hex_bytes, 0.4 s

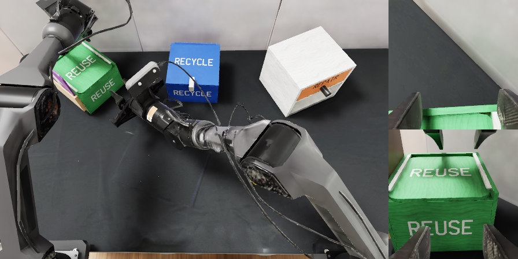R -212 612 424, -74 19 65, 66 -2 75, 39. L -371 596 578, -47 78 41, 66 0 75, 56. Camera 718, -3 90 44, 100 3 0

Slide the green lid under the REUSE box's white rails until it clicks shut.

8118077F47F87FD7F69A88787FA76B8257D57EF6F2
